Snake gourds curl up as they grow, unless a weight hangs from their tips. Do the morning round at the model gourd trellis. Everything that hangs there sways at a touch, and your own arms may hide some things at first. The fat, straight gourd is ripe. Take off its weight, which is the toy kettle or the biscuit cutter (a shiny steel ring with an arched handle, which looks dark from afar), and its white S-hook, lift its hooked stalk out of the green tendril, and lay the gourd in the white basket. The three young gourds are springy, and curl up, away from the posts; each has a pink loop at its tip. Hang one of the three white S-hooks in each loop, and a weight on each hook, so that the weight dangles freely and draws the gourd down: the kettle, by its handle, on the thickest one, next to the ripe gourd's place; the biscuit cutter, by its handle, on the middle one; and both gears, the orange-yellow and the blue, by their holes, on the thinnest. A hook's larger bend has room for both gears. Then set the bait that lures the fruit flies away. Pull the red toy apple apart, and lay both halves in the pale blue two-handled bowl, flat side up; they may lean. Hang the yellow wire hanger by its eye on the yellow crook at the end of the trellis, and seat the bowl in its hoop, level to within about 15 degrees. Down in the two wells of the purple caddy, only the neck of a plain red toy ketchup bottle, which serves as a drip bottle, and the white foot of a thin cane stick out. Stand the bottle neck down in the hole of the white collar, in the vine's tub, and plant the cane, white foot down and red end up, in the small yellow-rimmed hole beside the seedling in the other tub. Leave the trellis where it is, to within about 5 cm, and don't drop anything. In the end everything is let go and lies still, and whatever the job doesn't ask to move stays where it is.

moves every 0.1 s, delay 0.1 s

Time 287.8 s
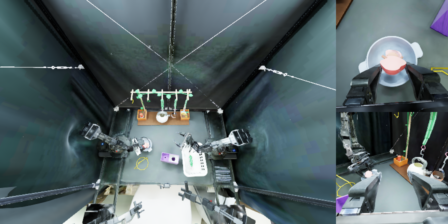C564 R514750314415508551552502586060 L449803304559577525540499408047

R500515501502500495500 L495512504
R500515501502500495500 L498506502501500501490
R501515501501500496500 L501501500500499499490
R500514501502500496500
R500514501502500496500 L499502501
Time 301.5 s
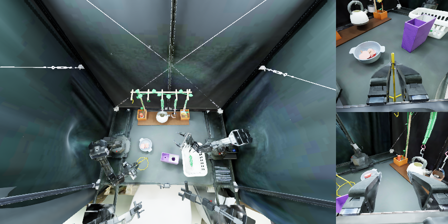C564 R514751314415508552552502585060 L445783265572534561565499424003

R500513501502500496500
R500513500502500496500
R500513501502500496500
R500513501501500496500
R500513501502500496500
R500513501502500496500
R500513501502500496500
R500513501502500496500
R500513500502500496500
R500513500502500496500
R500513501502500496500
R500513500502500496500
R500513500502500496500
R500513500502500496500
R499513500502500496500
R499513500502500496500
R500512500501499497500
R500510500501499497500
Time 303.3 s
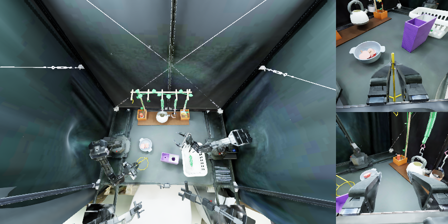C564 R514751314415509552552501585060 L445783265571535561565500424003

R500511500501500497500
R501510501
R500510501501500497500
R500510500501500497500
R500510501501500497500
R500510501501500497500
R501511501501500497500
R500510500501500497500 L502484500
R500510500501500497500 L504469501499500499497
R500510500501500497500 L512458512500501499497
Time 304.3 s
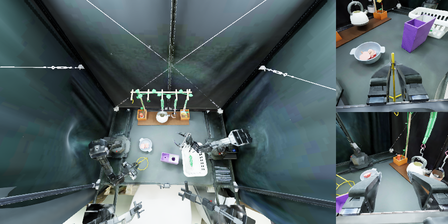C564 R514751314415509552552501585060 L445780265572535560564500424003

R500510500501500497500 L520454522501503499497
R500510500501500497500 L527453530501505499497
R500510500501500497500 L529454534501506499497
R500510500501499497500 L528457537500507499497
R500509500501499497500 L527458539500507499497
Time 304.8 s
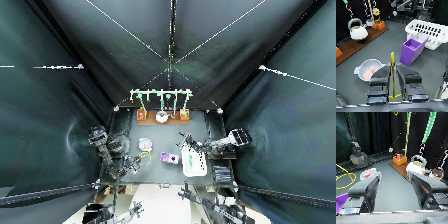C564 R514751314415509552552501585060 L456758277576535555558500419003

R500509500502500497500 L525461543501508499497
R500509501 L523464546501509499497
R500509501 L518472544501508498497
R500510500 L513478539501507499497
R500510500 L510483534501507500497
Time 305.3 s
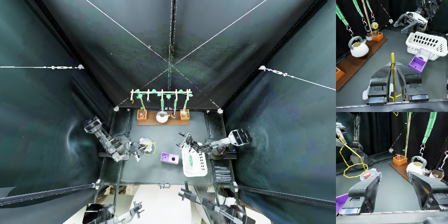C564 R514751314415509552552501585060 L465742296582535546549499413003

R500510500501499497500 L507491521501505500497
R500510500 L505493522501504500497
R500510500501500497500 L504493526501506501497
R500510501 L503491533501506501497
R500510501 L501489536500506500497
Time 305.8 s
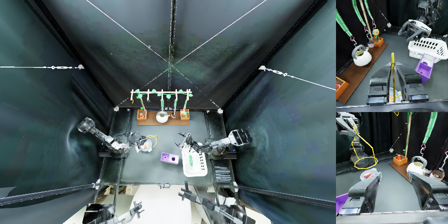C564 R514751314415509552552501585060 L466736310585534540542500409003

R500510500 L500489533499506500497
R500510500 L501493522499504499497
R500510500 L501493517498503499497
R500510500 L501494513499505499497
R500510500501499497500 L500494517498504499497
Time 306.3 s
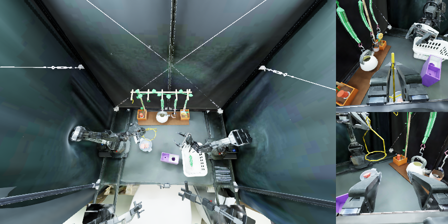C564 R514752315415509552552501585060 L464732321588534534536502407003

R500508500 L499493518497503499497
R500508500 L499493517497503498497
R500507501 L499492517496503497497
R501508501 L499491517496502497497
R501508502 L498492518495502497497
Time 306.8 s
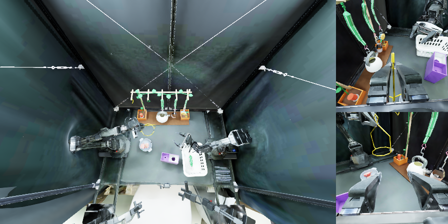C564 R514752314415509551551500586060 L461731329589535531531505405003

R500508502 L498492517495502497497
R500507501 L497492519494502497497
R501508501 L493493523494503498497
R501507501 L488492529495503498497
R501507501 L484491534496503497497
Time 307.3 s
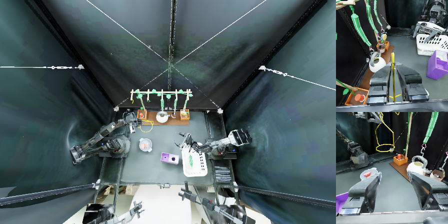C564 R514752314415509551551500586060 L455728339590535525525505403003

R501508502 L481490534496504497497
R501507502 L482490532496504497497
R500506501 L480490530496504498497
R500505501 L477489530497504498497
R500505501 L476489531497504498497
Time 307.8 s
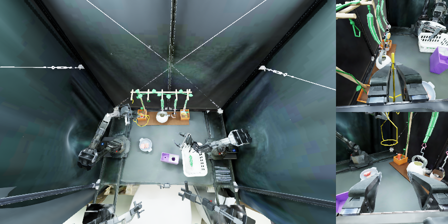C564 R514753314415510551551500586060 L445725351591536519519503402003

R501505501 L483492524498502497497
R500506501 L486492520498502497497
R500505501 L487492517498503498497
R500504501 L485492518499502498497
R500503501 L487493517
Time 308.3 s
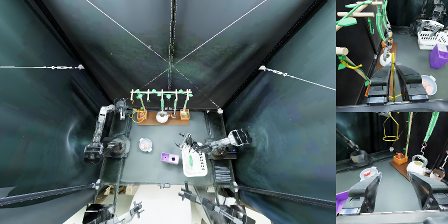C564 R514753314415510551551499586060 L436723359592537515515502401003

R500502501 L491494514499501497497
R500503501 L493494512498501497497
R500503501 L494494512499501497497
R500502501 L495495511
R500502501 L495495510
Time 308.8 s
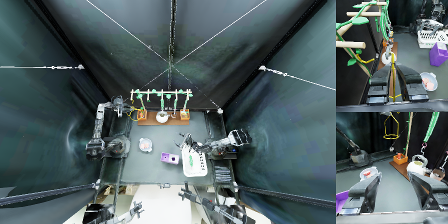C564 R514753314415510551551499586060 L433722362592537513513502401003

R500502501 L498496507499501497497
R500502501 L501498504
R500502501 L502498503
R500502501 L502498504498500497497
L502498504
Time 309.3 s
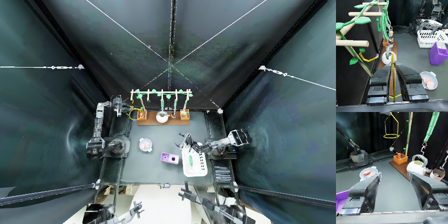C564 R514754314415510551551499586060 L432722362592537512512502401003

L502498504
L502498504
L502498504
L502498505
L502498504
L502498504
L502498504
L502498505
L502498504
L502498504
L502498505
L502498504
L502498504
L502498504
L502498504
L502498504
L502499504
L501499502
L501499502
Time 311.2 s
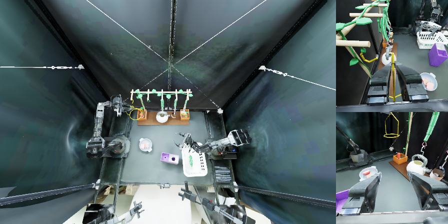C564 R514754314415511551551499586060 L432722363593535512512501401003

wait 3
L501500505
L501500508501500500497
L501501510
L501501512
L502501512
